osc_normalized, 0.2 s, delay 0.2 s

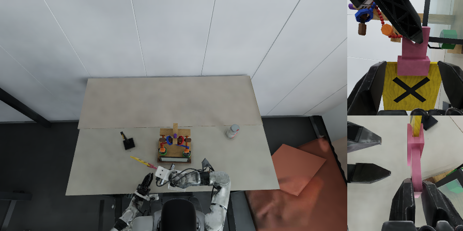R 244 94 115, 42 66 -62, 90 -39 20, 8. L 217 136 113, 90 -40 18, 15 -9 -98, 55. Camera 78 22 1104, 44 1 -90, 3 -100 1

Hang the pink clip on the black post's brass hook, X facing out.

[0.000, 0.000, 0.000, 0.000, 0.000, 0.000, 1.00, 0.054, -0.031, 0.007, 0.000, 0.000, 0.000, -0.37]
